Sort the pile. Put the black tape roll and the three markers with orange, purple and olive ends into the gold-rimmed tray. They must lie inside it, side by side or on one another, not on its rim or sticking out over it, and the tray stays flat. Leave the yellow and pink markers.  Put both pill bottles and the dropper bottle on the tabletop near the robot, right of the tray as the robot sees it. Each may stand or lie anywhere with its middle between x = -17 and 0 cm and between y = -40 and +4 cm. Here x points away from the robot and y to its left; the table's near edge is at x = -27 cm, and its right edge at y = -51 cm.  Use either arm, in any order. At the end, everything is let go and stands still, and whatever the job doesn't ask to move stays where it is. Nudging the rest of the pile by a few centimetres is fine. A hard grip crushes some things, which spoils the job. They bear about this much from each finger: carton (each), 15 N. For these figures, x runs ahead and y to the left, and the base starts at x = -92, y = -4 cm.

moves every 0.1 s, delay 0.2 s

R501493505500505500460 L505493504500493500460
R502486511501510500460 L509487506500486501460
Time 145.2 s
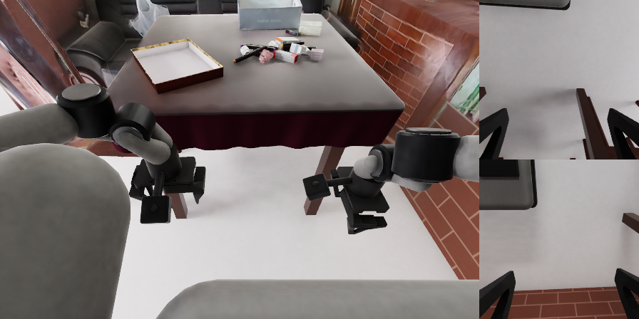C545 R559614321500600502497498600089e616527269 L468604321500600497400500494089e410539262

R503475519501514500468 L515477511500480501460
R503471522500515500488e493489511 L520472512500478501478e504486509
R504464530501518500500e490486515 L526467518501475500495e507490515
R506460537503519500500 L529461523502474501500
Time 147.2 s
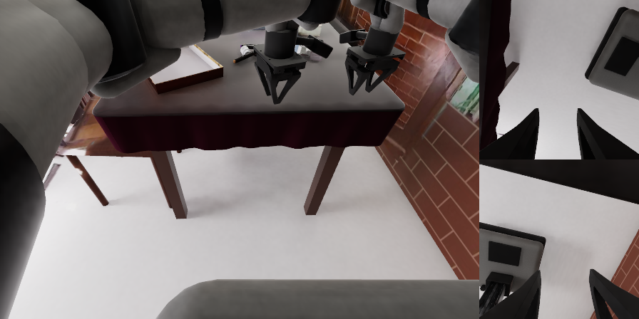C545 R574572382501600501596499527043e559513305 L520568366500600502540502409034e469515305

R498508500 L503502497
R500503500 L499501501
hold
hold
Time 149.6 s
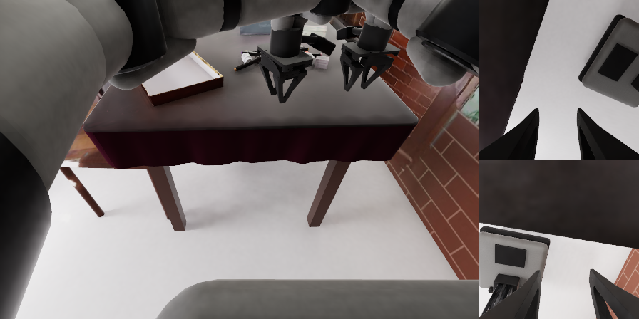C546 R571573385500600500597500523043e553515309 L520568368501600501542500409034e471513308

B519502500
B519502500
B519502500
B519502500
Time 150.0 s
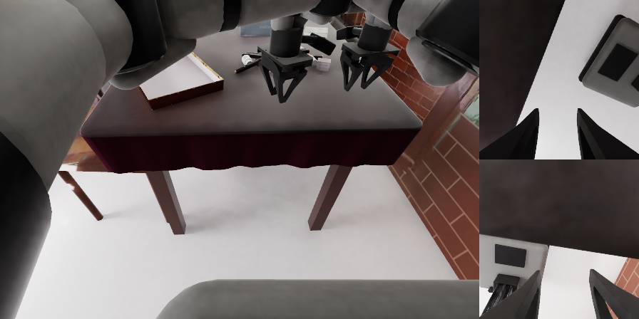C547 R575574380500600500598500522043e557516304 L524570363501600501541500409034e474515304

B520502500
B520501500
B520501500
B520502500
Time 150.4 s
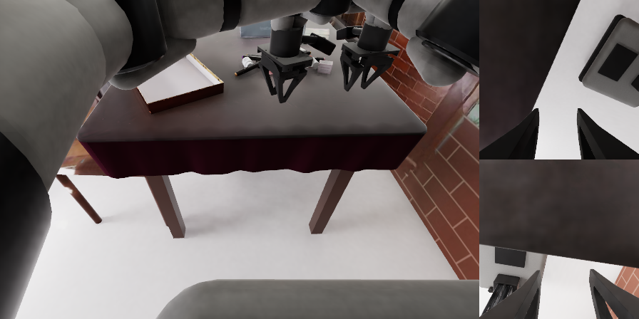C545 R572571385500600500597500525043e556513309 L522566367501600501543500410034e474512306

B519502500
B519502500
B519502500
B519502500
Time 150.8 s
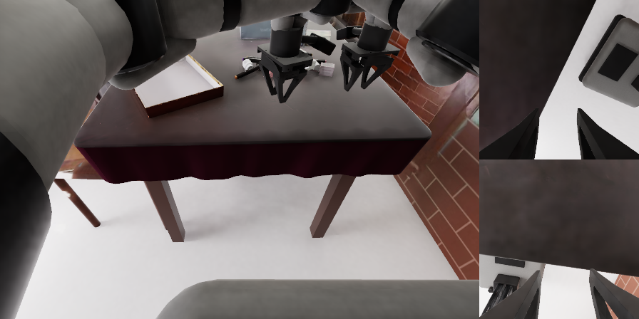C546 R570574385500600500597500524043e553516310 L520569368501600501543500410034e471515307

B520502500
B520502500
B520502500
B519502500
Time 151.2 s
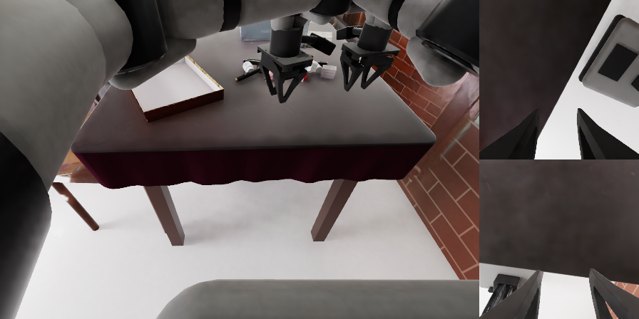C546 R571571384500600500597500523043e554513308 L521567367501600501542500409034e472512307

B519502500
B519502500
B519502500
B520502500
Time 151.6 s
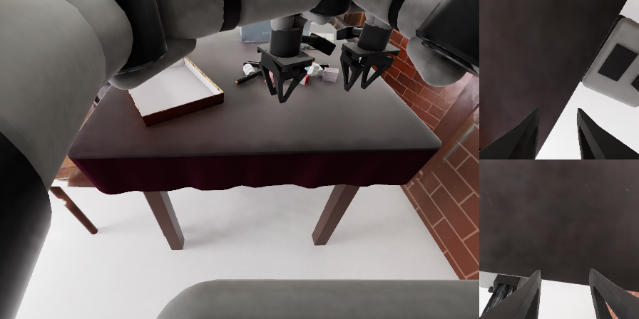C545 R569575386500600500597500523043e552518310 L519571369501600501542500409034e470516309

B520502500
B520502500
B520502500
B519502500
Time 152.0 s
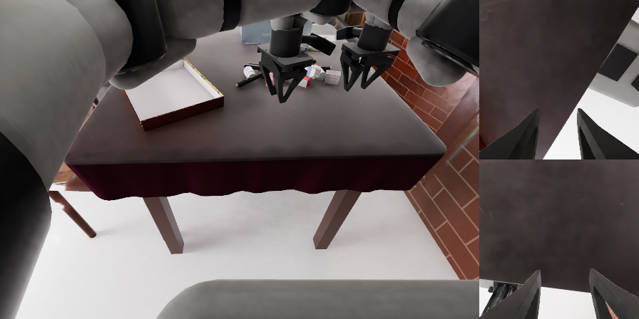C545 R574575386500600500597500524043e558518310 L524571369501600501543500410034e476516308

B519502500
B519502500
B519501500
B519501500
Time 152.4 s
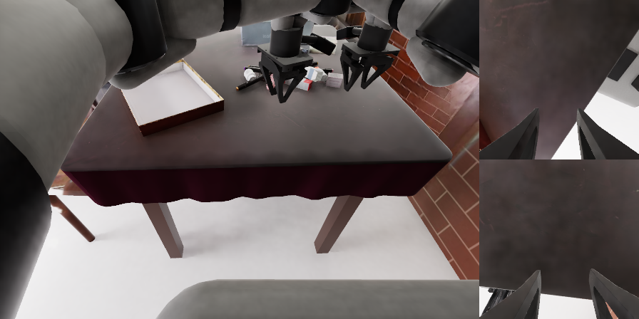C546 R571578379500600500597500523043e554520303 L521574362501600501542500409034e472519302

B520502500
B520502500
B520502500
B520502500
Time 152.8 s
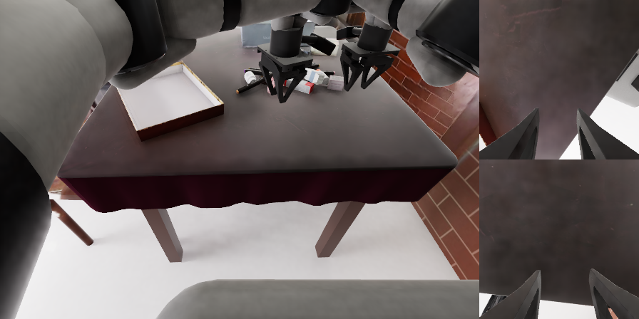C546 R572573387500600500597500523043e555515311 L522568370501600501542500409034e473514309

B519502500
B519502500
B519502500
B519502500
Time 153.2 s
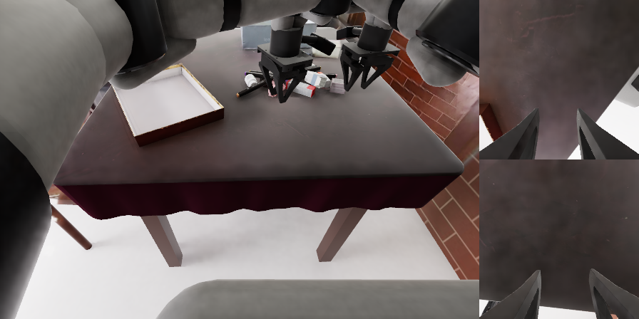C546 R574577384500600500597500524043e557519308 L524573367501600501543500410034e475518306

B519502500
B520502500
B520502500
B520502500
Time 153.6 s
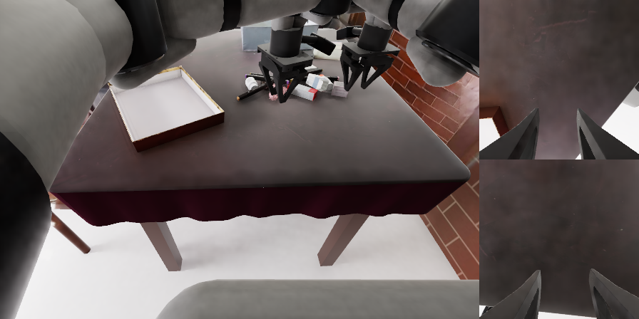C545 R570571385500600500597500525043e553513309 L520567367501600501543500410034e471512306

B520502500
B519502500
B519502500
B519502500
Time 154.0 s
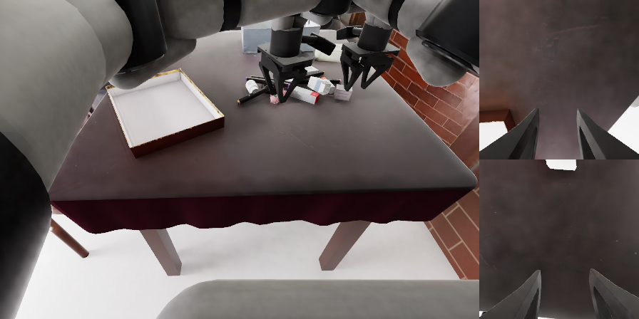C546 R572577385500600500597500523043e555519309 L522573368501600501542500409034e473518308

B519502500
B519502500
B520502500
B520502500
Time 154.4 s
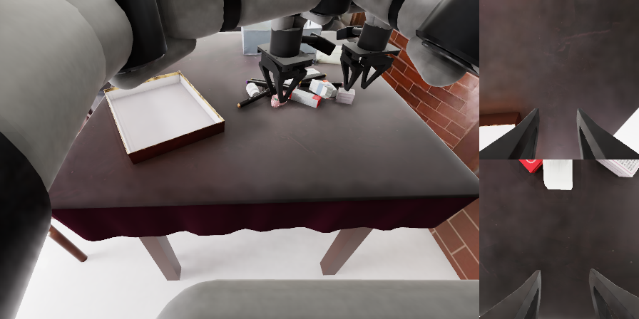C545 R572573384500600500597500524043e555515308 L522569366501600501543500410034e473514305

B520501500
B520501500
B519502500
B519502500
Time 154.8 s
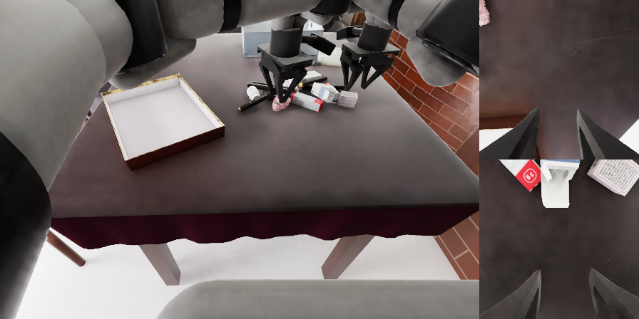C546 R571578386500600500597500523043e554520310 L521573369501600501542500409034e472518308

B519502500
B519502500
B520502500
B520502500
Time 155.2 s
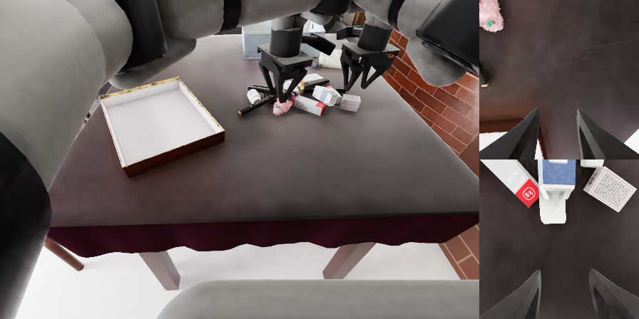C546 R569571387500600500597500524043e552513311 L519566369501600501543500409034e470511309

B520502500
B519502500
B519502500
B519502500
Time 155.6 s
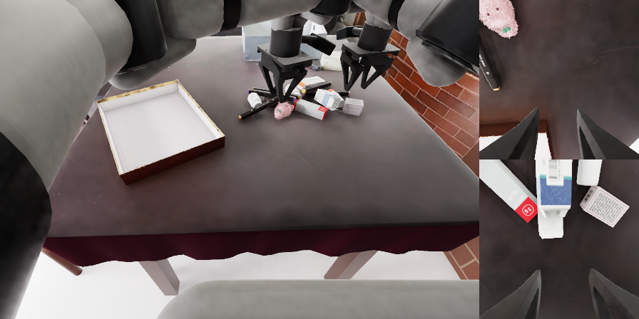C546 R570575384500600500597500524043e553517308 L520570366501600501543500410034e471516306

B519502500
B520502500
B520502500
B520502500
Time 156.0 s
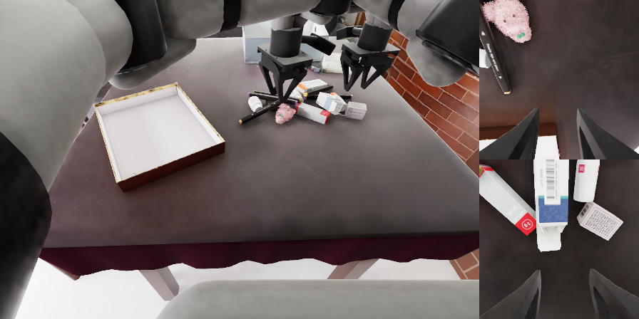C546 R573576379500600500597500523043e556519303 L522572362501600501542500409034e473517301

B520502500
B519502500
B519502500
B519501500
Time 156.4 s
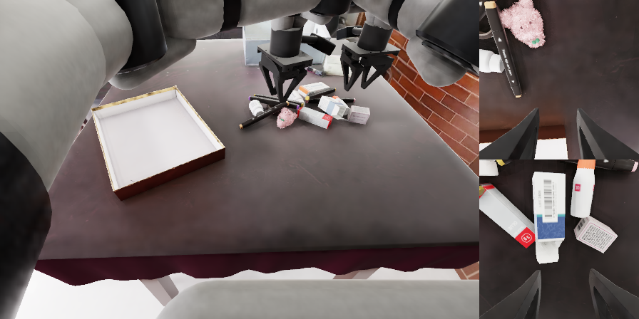C545 R571574384500600500597500523043e554516308 L521569367501600501542500409034e472515306

B519501500
B519502500
B520502500
B520502500
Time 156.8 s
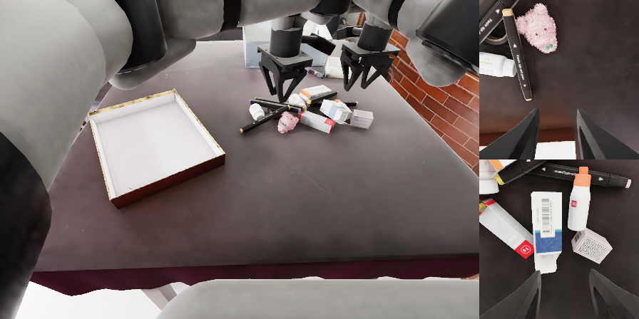C545 R569573385500600500597500524043e553515309 L519568367501600501543500410034e470513306

B520502500
B520502500
B519502500
B519502500
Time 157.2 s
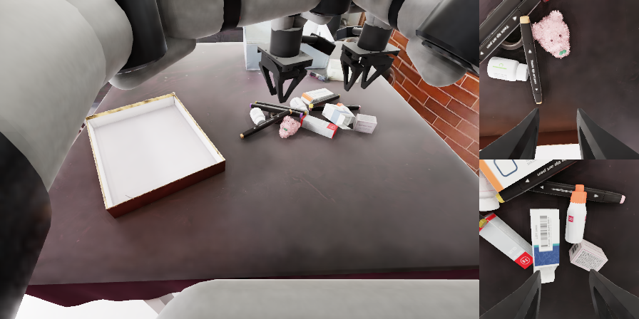C546 R572575382500600500597500523043e555517306 L522570365501600501542500409034e472516304

B514501500
B509501500
B505501500
hold
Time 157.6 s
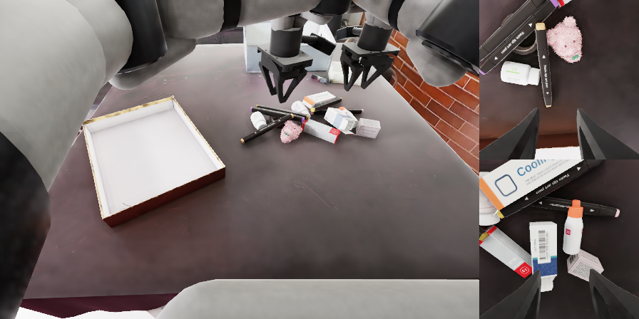C546 R570570383500600500597500523043e553512306 L520566365501600501542500409034e471511305

hold
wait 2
R508509502501502503492 L492507499
R515517504501503506492 L485515498
R520528503501505508495 L476526498500498500500
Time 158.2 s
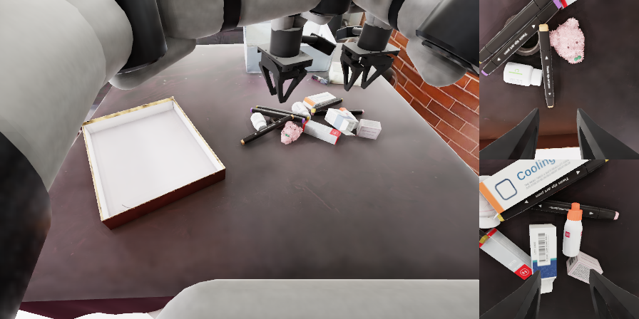C546 R569571383499600501597501524040e555514307 L519566365500600501541501409034e469513305

R519534503501506509500e517516505 L471532498
R507534502501505509500e507510504 L476536499
R499531501500503508500 L482536500e484521501
R491526501500501505500 L491533500500498499500e492519502
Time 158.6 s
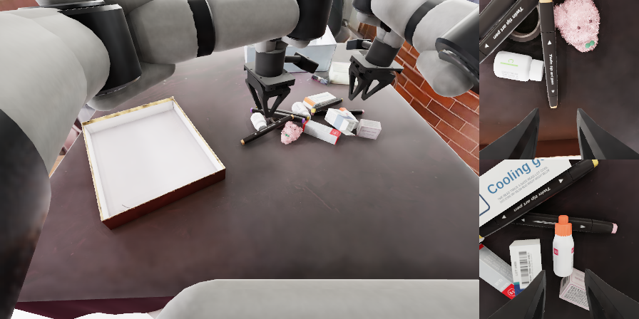C546 R577582384487599504598512515034e561518308 L510578364500600501542501409034e462519305

R493523502e496505503 L498530498
R495518501 L501523500
R495516500 L502521498
R495512500 L502513500
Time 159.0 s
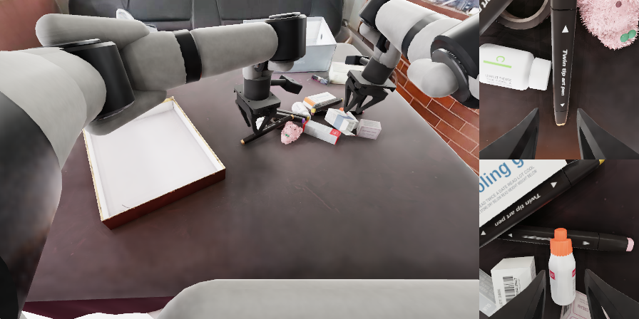C546 R575590385483598504598516514034e561521309 L507591363500600500545500410034e458527306

R497509500 L503509501
R498505500500499500465 L503503501500500500466
R497502500500499500465 L502500501500500500466
R498501501500499501477 L502499501500500500480
